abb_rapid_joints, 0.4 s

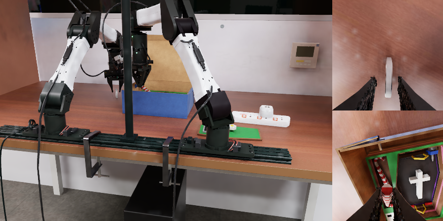R joints 46 129 121 -79 2 -31, 321 68 117, 6 2 -100, 97 -23 5, 11. L joints -3 137 116 -58 -5 -26, 509 248 38, 19 8 -98, 42 -91 0, 27. Camera -749 -257 367, 93 19 -31, 20 -98 1
T_ROB_R: MoveAbsJ [45.6,129.3,120.7,-78.6,1.9,-31.4], vmax, fine, tool0;
T_ROB_R: g_MoveTo 11.5;
T_ROB_L: MoveAbsJ [-2.7,137.2,115.8,-57.9,-5.3,-26.2], vmax, fine, tool0;
T_ROB_L: g_MoveTo 26.9;

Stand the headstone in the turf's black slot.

T_ROB_R: MoveAbsJ [45.7,131.4,120.6,-78.9,2.0,-31.7], vmax, fine, tool0;
T_ROB_R: g_MoveTo 0.0;
T_ROB_L: MoveAbsJ [-2.8,137.3,115.9,-57.9,-5.3,-26.2], vmax, fine, tool0;
T_ROB_L: g_MoveTo 0.0;
